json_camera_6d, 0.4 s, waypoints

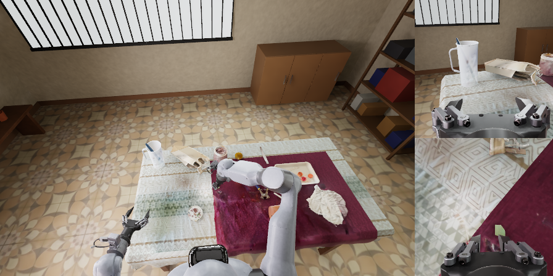R 60 327 1271, -14 56 82, 71 -51 47, 31. L -350 375 1023, 17 -48 86, 99 9 -14, 90. Camera 1193, -2 -68 -73
{"right": {"position": [0.060, 0.327, 1.271], "rotation": [-0.686, -0.647, 0.332, 0.714, -0.514, 0.475], "gripper": 0.031}, "left": {"position": [-0.350, 0.375, 1.023], "rotation": [0.011, -0.871, -0.491, 0.986, 0.091, -0.140], "gripper": 0.090}}

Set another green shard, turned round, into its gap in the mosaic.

{"right": {"position": [0.073, 0.324, 1.289], "rotation": [-0.695, -0.638, 0.332, 0.707, -0.524, 0.475], "gripper": 0.032}, "left": {"position": [-0.350, 0.375, 1.023], "rotation": [0.011, -0.871, -0.491, 0.986, 0.091, -0.140], "gripper": 0.090}}
